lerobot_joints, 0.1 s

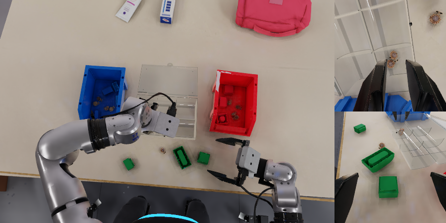R joints -7 -48 -1 -6 28 4 74, 224 -111 67, 18 93 -31, 98 -18 2, 82. L joints -88 49 -74 -12 -14 56 -62, 285 73 63, 8 -16 -98, -98 17 -11, 21. Camera 112 6 767, 30 4 -95, 13 -99 0
{"right_j1.pos": -7.3, "right_j2.pos": -47.8, "right_j3.pos": -1.1, "right_j4.pos": -5.8, "right_j5.pos": 28.3, "right_j6.pos": 4.2, "right_j7.pos": 74.4, "right_grip.pos": 100, "left_j1.pos": -87.9, "left_j2.pos": 48.7, "left_j3.pos": -74.2, "left_j4.pos": -12.1, "left_j5.pos": -13.9, "left_j6.pos": 56.0, "left_j7.pos": -61.5, "left_grip.pos": 26}

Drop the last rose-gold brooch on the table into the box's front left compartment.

{"right_j1.pos": -7.3, "right_j2.pos": -47.8, "right_j3.pos": -1.1, "right_j4.pos": -5.8, "right_j5.pos": 28.3, "right_j6.pos": 4.2, "right_j7.pos": 74.4, "right_grip.pos": 100, "left_j1.pos": -87.7, "left_j2.pos": 46.9, "left_j3.pos": -71.8, "left_j4.pos": -19.9, "left_j5.pos": -17.6, "left_j6.pos": 66.8, "left_j7.pos": -61.3, "left_grip.pos": 25}
